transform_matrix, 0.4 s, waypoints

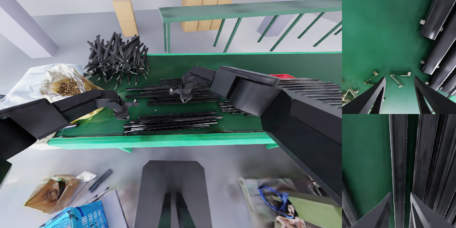R 643 -60 27, 0 1 -100, 100 9 0, 31. L 513 313 23, 1 0 -100, -91 -41 -1, 47. Base. Camera 218 26 554, 51 0 -86, 1 -100 0
right matrix: -0.087 0.996 0.003 0.643 0.996 0.087 0.014 -0.060 0.014 0.004 -1.000 0.027; gripper: 0.031
left matrix: 0.408 -0.913 0.009 0.513 -0.913 -0.408 -0.001 0.313 0.005 -0.007 -1.000 0.023; gripper: 0.047
base: 0.000 0.000 0.000

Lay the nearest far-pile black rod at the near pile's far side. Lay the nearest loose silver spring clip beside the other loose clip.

right matrix: -0.099 0.995 -0.001 0.638 0.995 0.099 0.018 -0.056 0.018 0.001 -1.000 0.022; gripper: 0.032
left matrix: 0.399 -0.917 0.009 0.513 -0.917 -0.399 0.001 0.309 0.003 -0.009 -1.000 0.019; gripper: 0.048
